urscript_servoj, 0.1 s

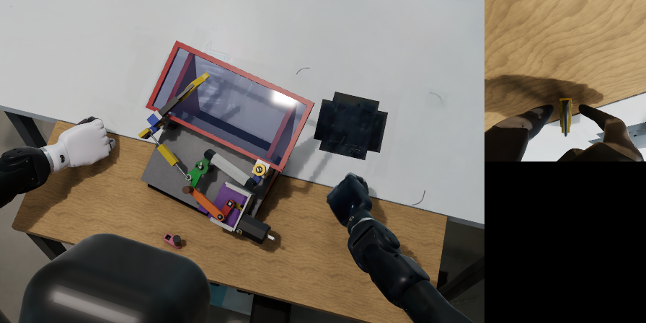R joints -56 -46 78 7 -55 7 13, 525 -205 8, 44 -22 -87, 49 87 3, 26, tips 2 90 168, 1 138 181, -12 97 120, -32 101 120, -51 103 119. L joints -38 63 -59 11 75 -5 11, 495 355 8, 55 35 -76, 53 -85 0, 30, tips -13 107 156, -14 161 161, 5 116 106, 20 117 104, 41 119 105. Camera -16 -147 1315, 39 13 -91, 31 -95 0
servoj([-0.9763, -0.8016, 1.3560, 0.1240, -0.9585, 0.1141, 0.2219]) # right
rq_move(179) # right
set_thumb([0.002, 0.090, 0.168]) # right
set_index([0.001, 0.138, 0.181]) # right
set_middle([-0.012, 0.097, 0.120]) # right
set_ring([-0.032, 0.101, 0.120]) # right
set_little([-0.051, 0.103, 0.119]) # right
servoj([-0.6627, 1.0940, -1.0359, 0.1891, 1.3102, -0.0947, 0.1941]) # left
rq_move(169) # left
set_thumb([-0.013, 0.107, 0.156]) # left
set_index([-0.014, 0.161, 0.161]) # left
set_middle([0.005, 0.116, 0.106]) # left
set_ring([0.020, 0.117, 0.104]) # left
set_little([0.041, 0.119, 0.105]) # left

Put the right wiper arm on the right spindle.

servoj([-0.9738, -0.7965, 1.3570, 0.1353, -0.9604, 0.1124, 0.2141]) # right
rq_move(210) # right
set_thumb([0.001, 0.090, 0.168]) # right
set_index([0.001, 0.136, 0.181]) # right
servoj([-0.6672, 1.0878, -1.0473, 0.2017, 1.3071, -0.0951, 0.1975]) # left
rq_move(219) # left
set_thumb([-0.013, 0.109, 0.156]) # left
set_index([-0.013, 0.157, 0.161]) # left
